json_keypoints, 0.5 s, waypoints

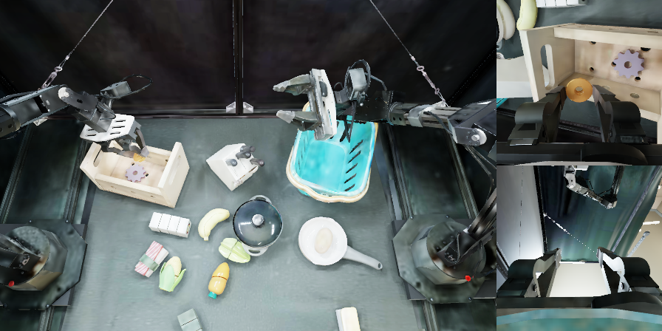R 259 -83 295, -16 89 42, -98 -11 -14, 48. L 226 238 133, -6 -46 -88, 22 86 -47, 32. Camera -160 -5 850, 44 -2 -90, -1 -100 1
{"right": {"points": [277.7, -190.4, 245.1, 292.0, -79.5, 300.3, 225.2, -86.8, 290.6]}, "left": {"points": [233.6, 294.2, 239.5, 232.0, 260.7, 121.4, 220.8, 216.2, 145.6]}}

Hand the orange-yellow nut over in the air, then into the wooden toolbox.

{"right": {"points": [277.7, -190.4, 245.2, 292.0, -79.5, 300.4, 225.2, -86.8, 290.6]}, "left": {"points": [228.6, 266.0, 187.0, 220.7, 242.0, 69.2, 215.5, 223.6, 75.0]}}
